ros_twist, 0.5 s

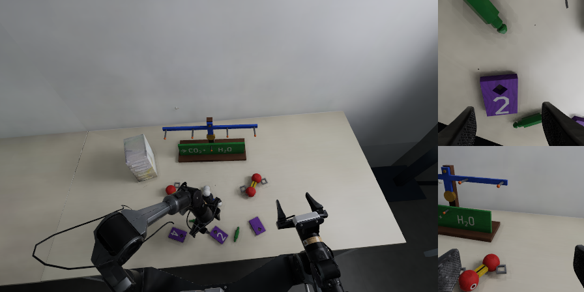R 183 -282 214, 99 11 -13, 12 -99 7, 100. L 172 5 64, -18 -27 -95, 74 -67 5, 57. Camera -87 -25 983, 56 -3 -83, -9 -100 -3

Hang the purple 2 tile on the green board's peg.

right_twist: {linear: {x: 0.000, y: 0.000, z: 0.000}, angular: {x: 0.00, y: 0.00, z: 0.00}}
right_gripper: {position: 0.100}
left_twist: {linear: {x: -0.005, y: -0.006, z: -0.007}, angular: {x: 0.02, y: 0.03, z: 0.02}}
left_gripper: {position: 0.056}
